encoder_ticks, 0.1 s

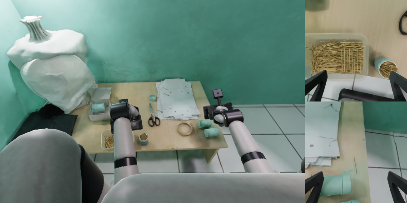R joints 6 14 -1 -98 0 41 0, 594 -270 147, 75 -12 -66, 2 -98 20, 89. L joints 18 -10 0 -121 -7 83 8, 479 182 150, 38 8 -92, 20 -98 0, 89. Torso joints 328. Base. Camera 64 62 759, 69 0 -72, 0 -100 0
2111,2209,2040,929,2053,2510,2052,89,2252,1931,2051,669,1965,2994,2137,89,328,0,0,2048

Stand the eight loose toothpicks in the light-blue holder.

2111,2209,2040,930,2053,2510,2052,89,2252,1931,2051,669,1965,2994,2137,89,321,0,0,2048
